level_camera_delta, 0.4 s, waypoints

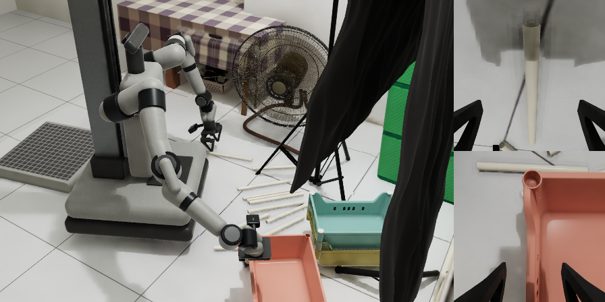R 85 1205 1152, -3 87 50, 100 0 5, 54. L -61 1307 1968, 19 98 -6, 29 0 96, 89. Camera 1372, 0 56 83, 100 0 0

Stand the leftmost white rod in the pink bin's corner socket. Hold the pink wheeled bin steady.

R502511505500500500494 L502514499500500500482
